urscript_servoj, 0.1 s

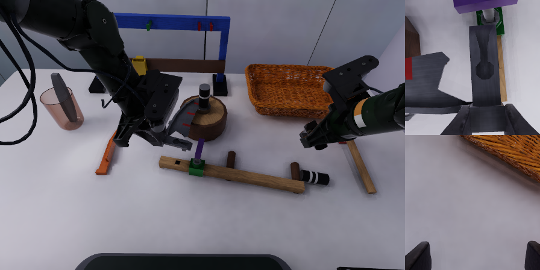R joints 5 85 -25 -55 1 31, 303 -284 95, 55 3 -83, 39 -89 23, 66. L joints -28 107 -65 -23 47 89, 277 62 94, -6 -33 -94, -97 24 -2, 24. Camera -19 -18 439, 65 -3 -76, 0 -100 3
servoj([0.0788, 1.4872, -0.4429, -0.9671, 0.0123, 0.5492]) # right
rq_move(85) # right
servoj([-0.4927, 1.8676, -1.1358, -0.4080, 0.8220, 1.5587]) # left
rq_move(194) # left

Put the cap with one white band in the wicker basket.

servoj([0.2165, 1.4925, -0.5310, -0.7836, 0.1347, 0.4107]) # right
rq_move(81) # right
rq_move(255) # left
